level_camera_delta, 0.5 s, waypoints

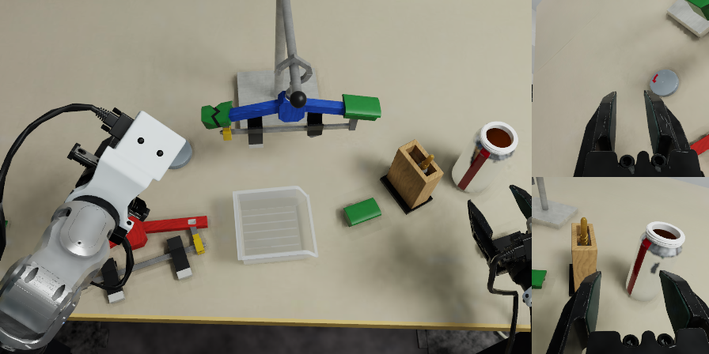R 266 568 264, -27 16 95, 94 -18 29, 48. L -152 520 311, 9 43 90, 81 49 -31, 24. Camera 670, 0 89 46, 100 0 0

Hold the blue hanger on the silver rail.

R475440486495465477499 L594484466543521550499
